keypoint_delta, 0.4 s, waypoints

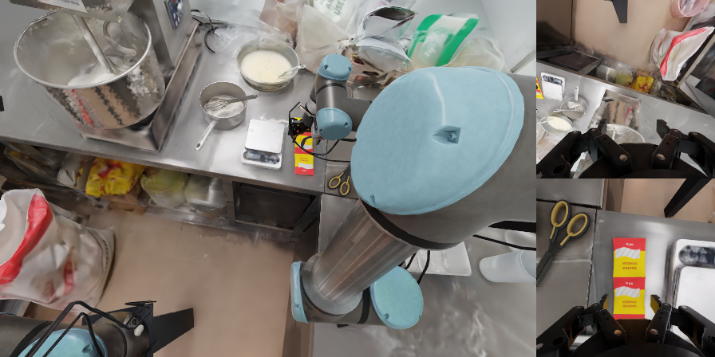R 198 710 483, 0 100 1, -100 0 4, 78. L -408 323 247, -6 89 46, -99 2 -16, 88. Camera 740, 9 90 42, 100 -10 0

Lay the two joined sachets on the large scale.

R499523502504500499495500499
